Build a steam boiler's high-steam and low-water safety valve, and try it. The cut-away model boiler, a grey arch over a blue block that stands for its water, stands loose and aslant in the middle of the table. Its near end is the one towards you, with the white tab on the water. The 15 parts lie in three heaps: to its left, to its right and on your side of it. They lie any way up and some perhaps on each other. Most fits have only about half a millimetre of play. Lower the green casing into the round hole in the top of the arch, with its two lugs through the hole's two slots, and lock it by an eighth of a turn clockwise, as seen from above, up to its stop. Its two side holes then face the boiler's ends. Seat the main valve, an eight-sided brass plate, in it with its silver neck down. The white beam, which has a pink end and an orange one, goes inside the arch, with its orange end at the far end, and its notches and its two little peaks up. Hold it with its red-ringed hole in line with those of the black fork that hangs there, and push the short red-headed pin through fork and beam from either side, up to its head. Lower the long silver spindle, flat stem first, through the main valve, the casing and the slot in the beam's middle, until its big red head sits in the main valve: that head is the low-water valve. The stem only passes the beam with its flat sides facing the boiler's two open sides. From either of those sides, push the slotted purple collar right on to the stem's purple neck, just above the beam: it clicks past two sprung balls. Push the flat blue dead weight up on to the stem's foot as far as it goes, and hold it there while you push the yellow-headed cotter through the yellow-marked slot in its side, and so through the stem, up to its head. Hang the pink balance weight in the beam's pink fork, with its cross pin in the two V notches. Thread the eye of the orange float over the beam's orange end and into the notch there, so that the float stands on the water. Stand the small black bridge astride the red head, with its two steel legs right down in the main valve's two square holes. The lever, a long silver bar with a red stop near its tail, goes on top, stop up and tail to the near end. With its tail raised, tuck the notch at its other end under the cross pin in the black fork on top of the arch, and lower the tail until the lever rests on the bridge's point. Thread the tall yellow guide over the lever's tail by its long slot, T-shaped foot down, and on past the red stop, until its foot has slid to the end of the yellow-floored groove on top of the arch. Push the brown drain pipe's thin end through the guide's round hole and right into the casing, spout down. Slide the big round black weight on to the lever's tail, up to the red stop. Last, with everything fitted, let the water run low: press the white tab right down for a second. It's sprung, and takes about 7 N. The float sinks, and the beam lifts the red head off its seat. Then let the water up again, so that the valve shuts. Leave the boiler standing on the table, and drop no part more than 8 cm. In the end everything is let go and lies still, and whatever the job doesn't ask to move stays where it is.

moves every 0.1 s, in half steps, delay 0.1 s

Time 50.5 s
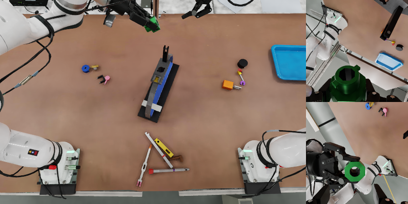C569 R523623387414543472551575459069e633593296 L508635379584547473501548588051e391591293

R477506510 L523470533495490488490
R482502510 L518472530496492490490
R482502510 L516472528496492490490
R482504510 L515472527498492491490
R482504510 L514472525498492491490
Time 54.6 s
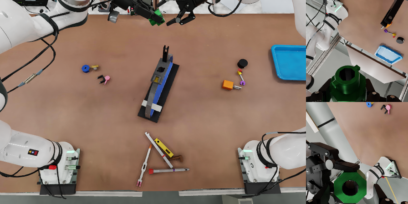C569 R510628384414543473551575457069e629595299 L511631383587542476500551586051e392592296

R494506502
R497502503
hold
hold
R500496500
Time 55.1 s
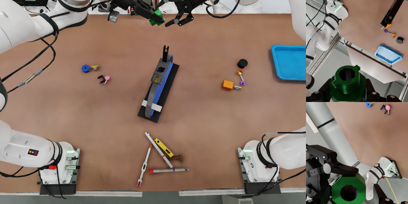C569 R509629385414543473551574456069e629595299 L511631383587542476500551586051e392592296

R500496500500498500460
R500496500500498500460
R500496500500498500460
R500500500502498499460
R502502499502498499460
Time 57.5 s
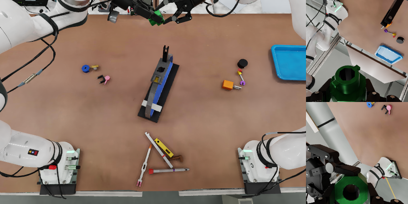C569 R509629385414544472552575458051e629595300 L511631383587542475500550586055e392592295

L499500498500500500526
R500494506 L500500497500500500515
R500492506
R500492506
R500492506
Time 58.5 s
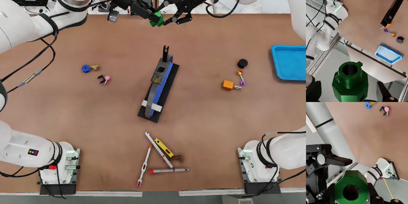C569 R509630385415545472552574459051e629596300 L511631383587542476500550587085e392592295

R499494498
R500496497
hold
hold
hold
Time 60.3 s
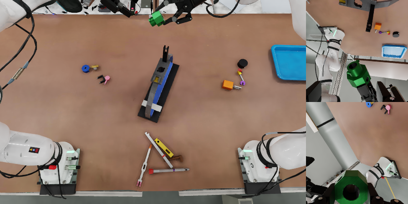C569 R509629385414543472551574457051e629595299 L488624386579553470528512595085e388592296

L441566551568576502485
L438562554565578502500
L435560553561578500500
L432560553558578500500
R499510496499500496490 L435556551547568499500
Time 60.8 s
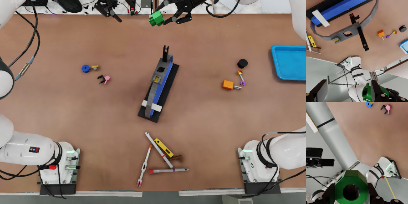C569 R509629385414543473551574457051e629595299 L478635390564567461569474568069e389596306

R495520491498498491490 L440552547537558500500
R499540474497496479490 L450542543525540502500
R501558462497494469490 L459532538517528504500
R505576445498492452490 L468522530510516505500
R510584436499490440490 L476516524507510505500
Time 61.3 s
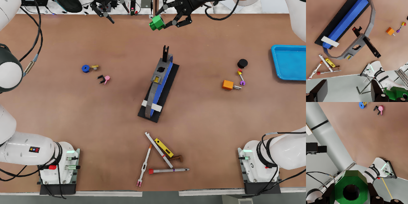C569 R509634382418550471557569456051e628595299 L471642394554573458583461539069e390601314

R512586437502490435490 L479512521505506506500
R512582447505490432490 L480512520504506507500
R511580461509492431490 L480512520504504507500
R509580477513494433490 L480512520504504507500
R503586492518496435490 L483510520502504506500
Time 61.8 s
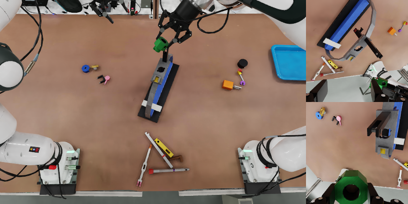C569 R512650370445578469582541460051e625595297 L470643395553574458584461536069e390601315

R498592504522498436490 L489506515
R495600512527498437490 L495502510
R493602519531500439490 L501500504
R493604522534500444490
R492604525535500449490 L502498496
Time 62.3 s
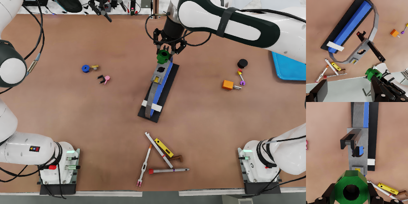C569 R514667367480596482592513464051e618598299 L468644398551575458586462535069e390604318

R492596528530500461490 L500498494
R491590529526500472490 L499500496
R494568529518498484490
R499552527514498488490
R502530524511498491490
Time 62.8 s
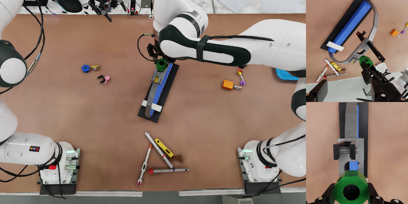C569 R513683367498600494593500464051e612601300 L468644398550575458586462534069e390604318

R504514523509498492490
R501508520510498494490
R500506518509498495490
R500508518509498495490
R502508517509498492490
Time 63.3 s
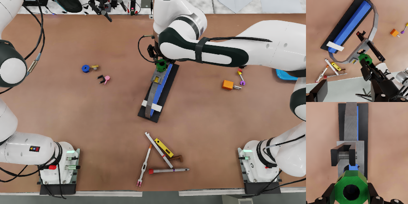C569 R513685368498600495593500464051e611602301 L468644398550575458586462534069e390604318

R499508514508498493490
R497506508505500496490
R494504505
R495502507
R495498507
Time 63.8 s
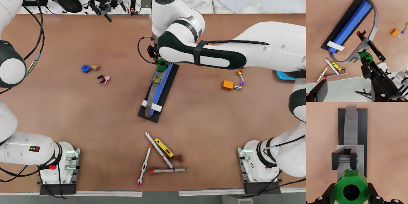C569 R513686369501600499594499465051e610602300 L468644397550575458586462534069e390603317

R497496505
R497496503
L503500503
L503500503
L504500502
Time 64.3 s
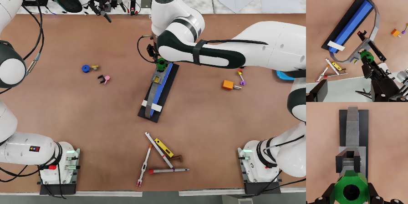C569 R513686370501600499594499465051e610602301 L468644397550575458586462535069e390603317

L504500502
L504500502
L503498503
L503498503
L501498504
L503498503
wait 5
R499506498
R497512500
R496516498
R496520498
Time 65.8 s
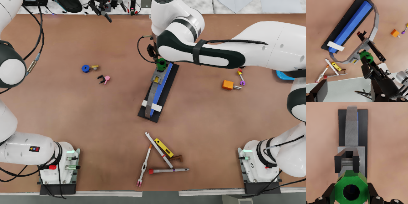C569 R513687370501600499593498465051e610602301 L468644397550576458586462535069e390603317

R496518498
R496512498
R494508500
R494506500
R494504500
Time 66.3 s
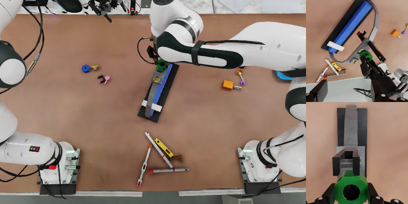C569 R513688370502600498594498465051e609603302 L468644397550576458586462535069e390603317

R497504500
R499506498
R502504499
R503504497
R504500499
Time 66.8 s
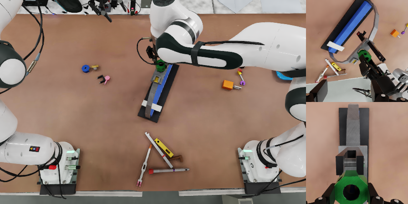C569 R512689370501600499594499465051e609603302 L468644397550576458586462535069e390603317

hold
R503496500
R503496500
R503496500
R503496500
R503496500
R503496500
R503496500
R503496500
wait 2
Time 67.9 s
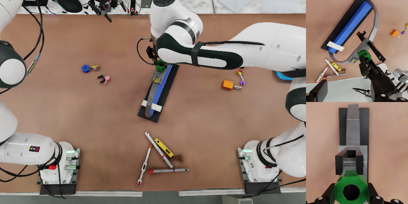C569 R512689370501600499594499465051e609603301 L468644397550576458586462535069e390603317

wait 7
R503506500
R503512500
R503510500
R498508501
R500506500
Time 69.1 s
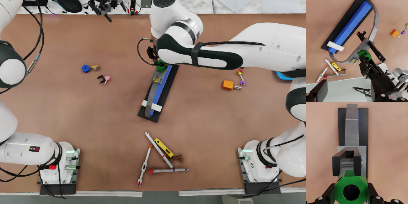C569 R513690370501600499594498465051e610603301 L468644397550576458586462535069e390603317

R500506500
R500506500
R500506500
R500506500
R500506500
R500504500
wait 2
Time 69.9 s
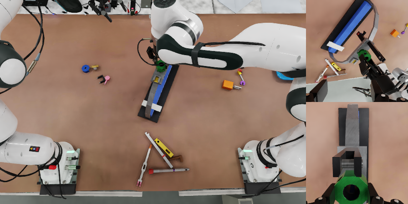C569 R513690370501600499594499465051e610603301 L468644397550576458586462535069e390603317

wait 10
R500506500
R500510500
R500516500
R500520500
R500520500
R500516500
R500512500
R500512500
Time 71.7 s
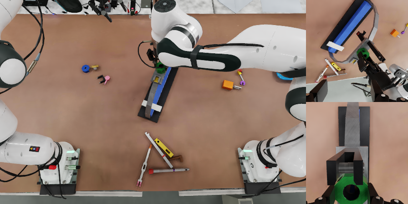C569 R512694370500600499594499465051e609603302 L468644397550575458586462535069e390603317

R500506500
R500506500
R500506500
R500506500
R500506500
R500506500
R500506500
R500506500
R500504500499506498490
R500504500499510498490
R500504500499518498490
R500504500499526498490
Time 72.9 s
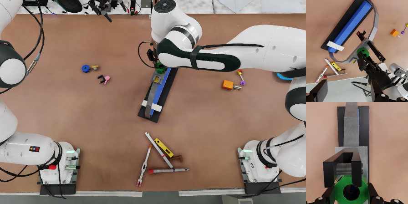C569 R513694370500600499593499462051e609603302 L468644397550575458586462535069e390603317

R500504500499534498490
R500504500499540498490
R502504499499546498490
R502504499497548500490
R500504500497548500490
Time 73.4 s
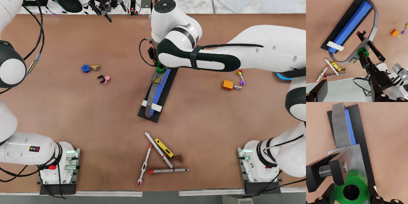C569 R513694370500600499582500442051e609603302 L468644397550575458586462535069e390603317

R500504500497548500490
R500504500497546500490
R500504500497544500490
R502504499496542501490
R502504499496538501490
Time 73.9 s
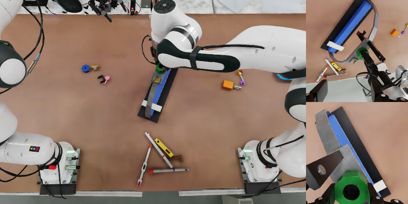C569 R513694370500600500562500421051e609603301 L468644397550575458586462535069e390603317

R502504499496532501490
R500504497496528501490
R500504497496526501490
R500504497496524501490
R500504497496520501490
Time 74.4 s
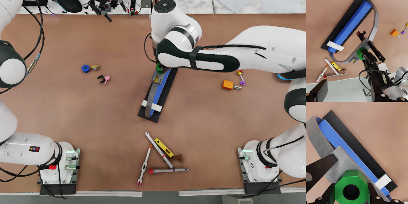C569 R513694370500600500546500411051e609603301 L468644397550575458586462535069e390603317

R500504497496518501490
R500504497496514501490
R500504497496510501490
R500504497496506501490
R500504497496504501490
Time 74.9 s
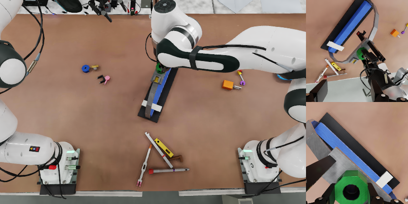C569 R513694370500600500539500408051e609603301 L468644397550575458586462535069e390603317

R500504497496504501490
R502504499496504501490
R500504497496504501490
R500504497496504501490
R500502500498502501534
R500500500500500500534
R500500500500500500534
R496496498500500500526
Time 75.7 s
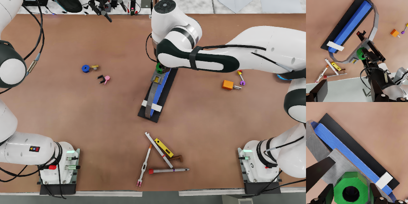C569 R514695370501600500539499408065e609603301 L468644397550575458586462535069e390603317

R489478499500498503514 L491512505500500500505
R483464499 L481522509500500500505
R483450499 L462548517
R486438499 L441572524
R489430499 L417604532
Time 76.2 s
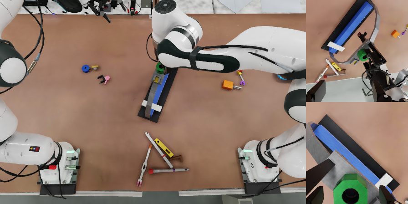C569 R514694371501600500539500408085e609603300 L466646399551575457586463536074e389604318

R490424498 L402626537
R490420498 L392640540
R489416496 L389644540507502502500
R489406496 L388646539508504506500
R489396496 L389644537510506512500
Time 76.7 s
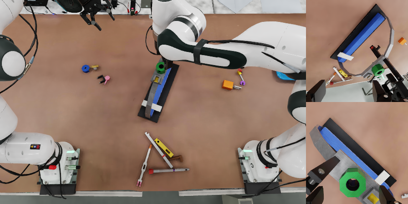C569 R514683371501600501538500408085e610602299 L450667406553573456584462537074e385607323

R492384497 L389644537511512519500
R493374495 L389642537511514525500
R521366497494498508485 L389640537511518531500
R547362499492498512485 L391638542510520533500
R581378499481498524486 L390638544512522535500
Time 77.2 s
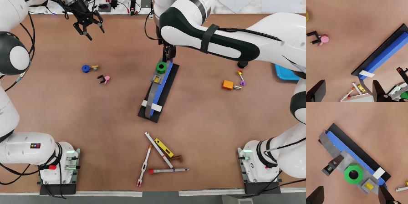C569 R517663372501600501537500407077e612600298 L430693412542579455590471533074e382613329

R607394498473498536500 L393638547513524536500
R624418496465498546500 L398642543513524536500
R634438493464500550500 L402644540513524536500
R633452486462500551500 L423644518512522532500
R626458481462500551500 L442640497509522529500
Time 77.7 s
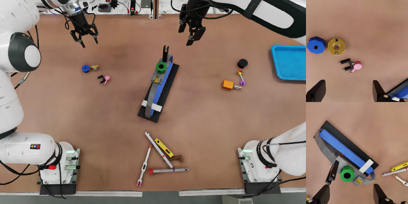C569 R537647375479597484536493407069e626594293 L412720418521586454596489524074e383623337

R616460479465498551500 L463620479508520522500
R609458483468498549500 L476602466507518518500
R592460484476498542500 L478568466506516513500
R576460487482498534500 L477542470506514510500
R548464488488496526500 L473520481507512508500
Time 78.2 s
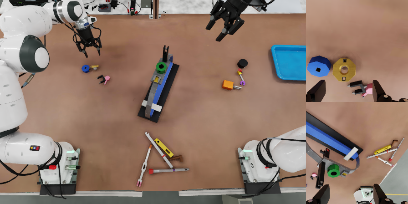C569 R563642375455583466536482409069e638591288 L410741416511588454598498519074e386628340

R525466489493496519500 L471506488507510508500
R504470489497496515500 L471500491508510506500
R492474491499496514500 L474498491508512506500
R488476489500496513500 L475496490508512506500
R489476491499496511500 L477496488505512506500
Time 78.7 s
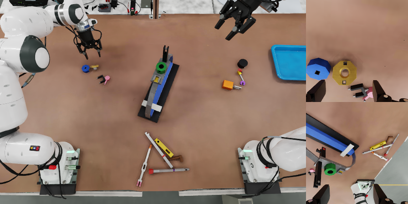C569 R569641374450578463537480409069e640590287 L410743415510589455598498519074e386628340

R491476492501496510500 L480494486504510505500
R491474492501496510500 L486498483501506504500
R493478495502496509500 L491504484
R497484497502498506500 L495508485
R500490500 L499510493
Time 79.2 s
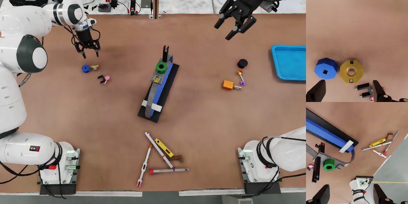C569 R568639373448577462539482410069e641590286 L407741414506590457599500514074e387625338

L502508499
L501504504
R498504501 L501502504
R498504501 L502502506
R498504501 L502502506
R498504501 L502502506
R498504501 L502502506
R498504501 L502502506
R497502503 L502502506
L502502506
L501502504
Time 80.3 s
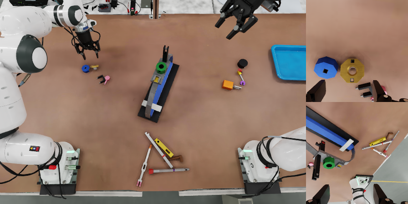C569 R568638373447576462539483410069e641590286 L407742413506590457599500514074e387624338

L503502503
hold
hold
hold
hold
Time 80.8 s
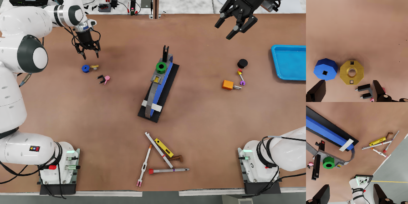C569 R568638373447576462540483410069e641590286 L407743414506590457599500514074e387625338

hold
L500498497
L500498497
L500498497
L501504492
L502512487
L503526479
L503540473498500501500
L504546470
L505550472
L503544476
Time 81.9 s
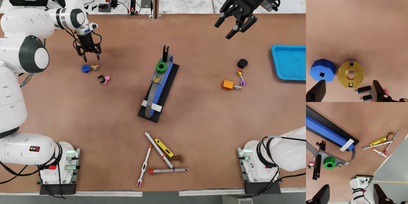C569 R567638373447576462539483410069e641590286 L408747411505589455599501514074e387626339

L503538479
L501530483
L500524484
L500518487
L501514489
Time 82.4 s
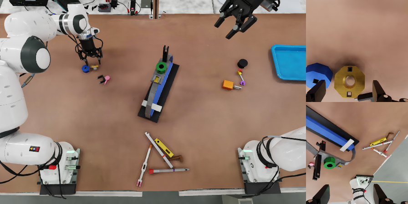C569 R567638373447576462539483410069e641590286 L408753409505589455599501514074e388627339

L501510492
L502508493
L502506493
L502506493
L502504493
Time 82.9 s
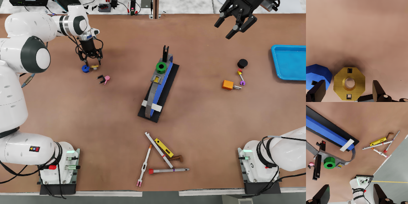C569 R567638373447576462539483410069e641590286 L408754408505589456599501514074e388627339

L500498494
L500492494
L499490496
L500490497
L499494498
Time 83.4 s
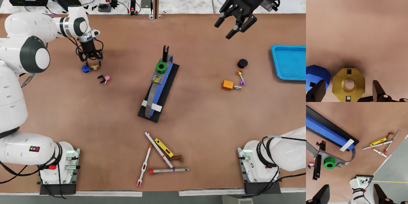C569 R567638373447576462539483410069e641590286 L408755408505590456599501514074e388626339

hold
hold
hold
hold
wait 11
L503502503499502498460
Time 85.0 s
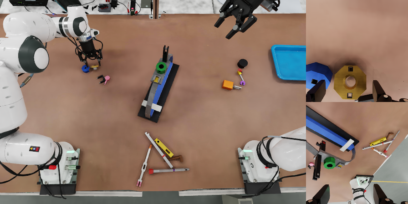C569 R567638373447576462539483410069e641590286 L408754407505590457599501514074e388626338

L503500503499502498460
L503500503499502498460
L501498504500502500460
L500498503500502500460
L500498503500502500460
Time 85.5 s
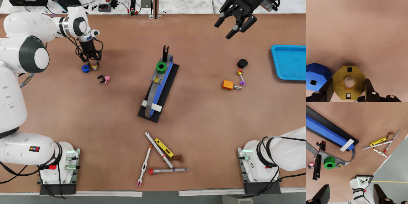C569 R567638373447576462539483410069e641590286 L408755407505590456599501514050e388626339

L500498500500502500460
hold
hold
hold
hold
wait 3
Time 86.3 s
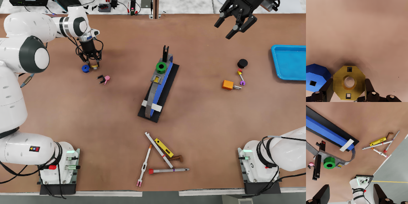C569 R567638373447576462539483410069e641590286 L408755408505590457599501514050e388626338

hold
L499482498
L499466498
L505434496
L509406492
L540374479
L569356464
L597350450
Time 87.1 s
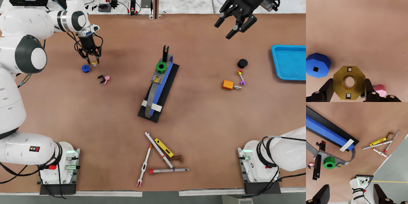C569 R567638373447576462539483410069e641590286 L411743408506590456599500512050e388622336

L614354439
L626366428500494503490
L629378423498494501490
L635390421508498503490
L638398424515504505490
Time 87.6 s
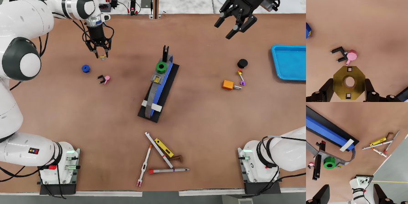C569 R567638373447576462539483410069e641590286 L433718401503590457600502510050e393611325

L639408422528510508490
L635412423538516510490
L627422430548520509490
L620428434555524508490
L615434438558526503490
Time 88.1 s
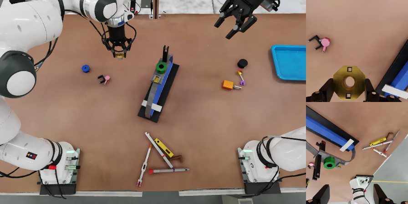C569 R567638373447576462539483410069e641590286 L462701389495597475600505498050e400602312

L612436440558526497490
L606442443554526493490
L600444445552524490490
L592450450546522486490
L587452454542520485490
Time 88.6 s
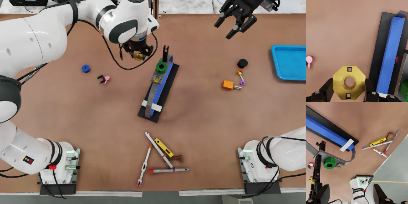C569 R567638373447576462539483410069e641590286 L487689380495599509598506480050e402595296

L578458459535516486490
L575460462531514484490
L572462464527512485490
L571464466524510485490
L560482469519508486490
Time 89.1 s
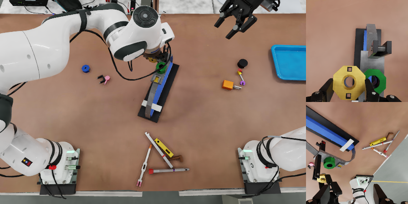C569 R567638373447576462539483410069e641590286 L504682373506596528594504467050e402593290

L552500471516506488490
L531516481511502491490
L516526488508498493490
L507520496505496493490
L504514499503496495490
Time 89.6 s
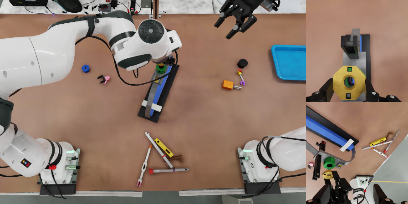C569 R567638373447576462539483410069e641590286 L512682369511593535593503463050e403593288

L504506499503496495490
L504502499503496495490
L504500499503496495490
L504500499502496493490
L503502497503498495490
